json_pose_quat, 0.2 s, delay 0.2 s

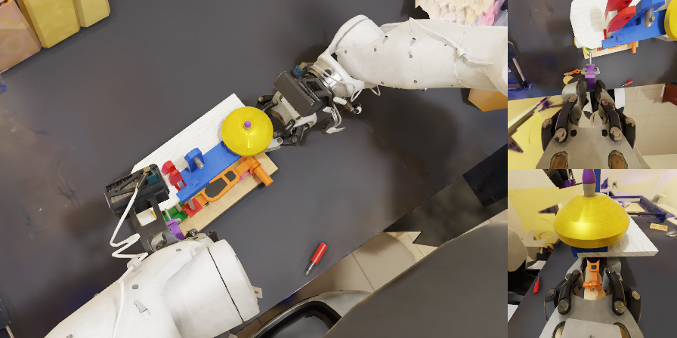R 438 -101 163, -7 99 -10, 100 6 -1, 22. L 345 69 255, 38 -4 -93, -12 -99 0, 12. Camera 208 46 1001, 22 -15 -96, -56 -83 0
{"right": {"position": [0.438, -0.101, 0.163], "rotation": [0.492, -0.509, -0.539, -0.456], "gripper": 0.022}, "left": {"position": [0.345, 0.069, 0.255], "rotation": [0.010, 0.979, -0.058, 0.193], "gripper": 0.012}}

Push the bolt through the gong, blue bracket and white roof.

{"right": {"position": [0.437, -0.101, 0.163], "gripper": 0.000}, "left": {"position": [0.339, 0.018, 0.266], "rotation": [0.002, 0.982, -0.035, 0.185], "gripper": 0.000}}
